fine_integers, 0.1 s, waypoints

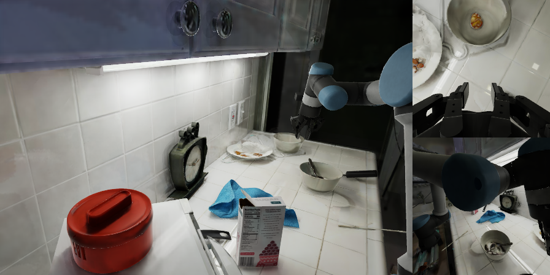R 648 319 138, 29 6 -95, 23 -97 0, 34. Camera -467 455 500, 91 23 -34, 25 -97 2
64835,31905,13834,-30552,-3580,-4674,3395

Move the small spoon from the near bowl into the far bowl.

53910,28327,13740,-30557,-2522,-5451,3384
